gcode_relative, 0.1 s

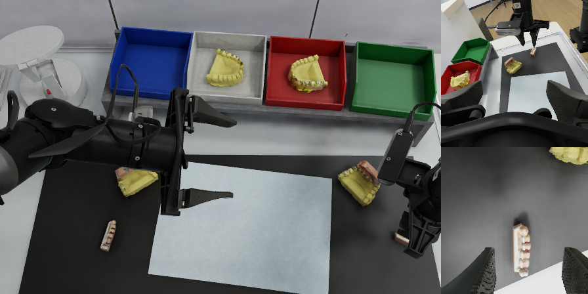R 239 -292 90, 4 4 -100, 86 -51 2, 43. L 284 -3 221, 6 -89 -44, -95 8 -29, 92. Camera 1 -1 770, 48 0 -88, -2 -100 -1

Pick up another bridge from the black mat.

T1 G91 G1 X0.4 Y1.2 Z0.1 A0.0 B-0.1 C0.2 S41.6
T2 G91 G1 X0.0 Y0.0 Z0.0 A0.1 B-0.1 C0.1 S92.1
